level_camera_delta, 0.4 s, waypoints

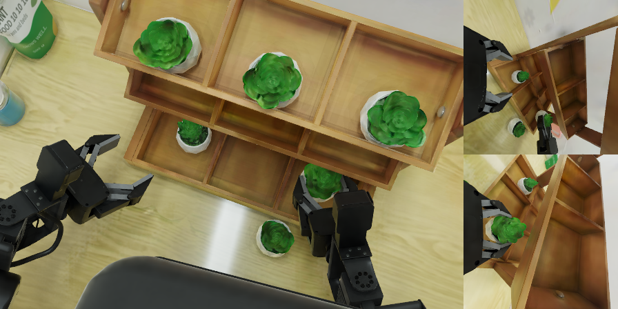R 143 790 140, -10 54 83, 99 0 12, 55. L -154 752 168, 64 53 55, 65 0 -76, 75. Camera 906, 0 97 23, 100 0 0

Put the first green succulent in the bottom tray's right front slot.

R499519506500500500489 L500500500
